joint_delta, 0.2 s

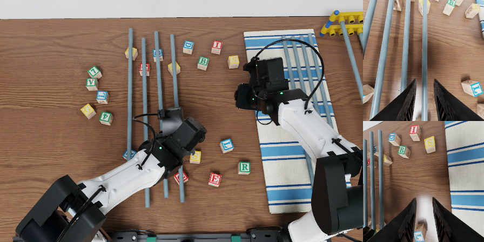R joints 11 100 62 -22 -10 16, 406 -147 102, 47 25 -84, 2 -96 -27, 31. L joints -46 91 47 -16 -21 -45, 294 43 80, 57 -7 -82, 6 -99 12, 31. Camera 17 31 925, 35 0 -94, -1 -100 0

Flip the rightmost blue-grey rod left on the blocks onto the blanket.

R544540567494477555501 L500500500499500500500
